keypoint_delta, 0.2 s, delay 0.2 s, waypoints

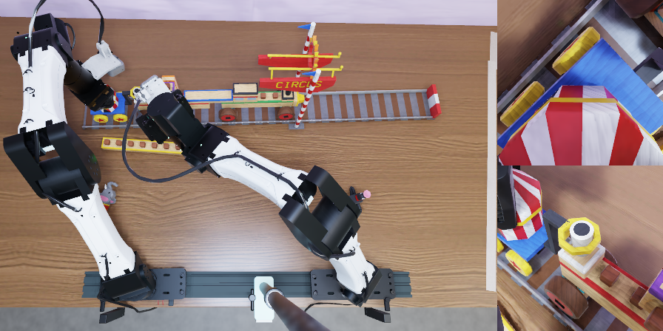R -201 740 359, -57 50 65, 75 0 66, 70. L -355 808 417, 11 99 11, 73 0 -68, 62. Camera 912, 2 96 28, 100 -2 0

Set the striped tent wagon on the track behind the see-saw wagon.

R501500500496498498503499503 L502514500493501503500501494
